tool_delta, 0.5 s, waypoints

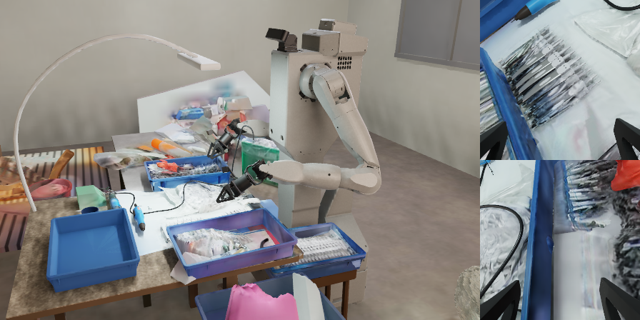R -152 736 2073, -65 65 -38, -30 24 92, 66. L -78 757 1597, -80 60 -6, 18 34 92, 89. Camera 876, 0 34 94, 100 0 0

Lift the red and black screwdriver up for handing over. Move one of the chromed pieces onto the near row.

R452510457503459525484 L509483542473486525501
